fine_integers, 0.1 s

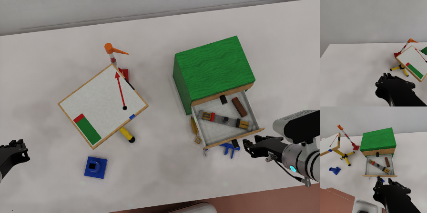R 243 -241 127, 42 22 -88, 10 -97 -20, 28. L 343 291 232, 53 -8 -85, -14 -99 1, 8. Camera 171 13 935, 25 -6 -97, -23 -97 0
24312,-24122,12707,-28483,-838,-6488,2787,34285,29106,23155,29651,-2082,8551,778

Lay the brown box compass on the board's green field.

28070,-24804,14245,-29393,-2093,-5736,2842,34295,29099,23163,29646,-2082,8557,652
